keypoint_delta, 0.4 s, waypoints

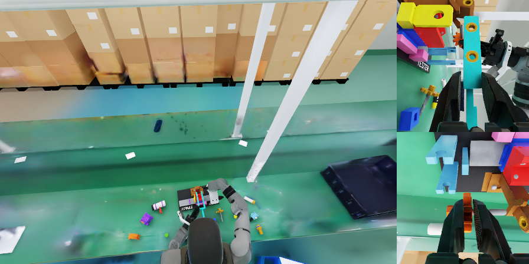R 67 1021 414, -5 96 28, -98 0 -19, 9. L -13 1008 296, 55 1 84, 1 -100 1, 22. Camera 1129, -1 75 66, 100 1 0

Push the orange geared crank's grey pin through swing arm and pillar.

R499490504486499503504498507 L500500500500522500500478500
